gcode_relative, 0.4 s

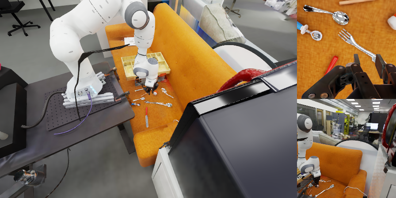R 424 -38 135, -2 2 -100, 100 1 -2, 30. Camera 78 -663 1038, 27 52 -81, 89 -46 0

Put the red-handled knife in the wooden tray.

G91 G1 X-27.4 Y-32.0 Z-14.8 A-0.5 B-0.2 C-11.1 S30.6
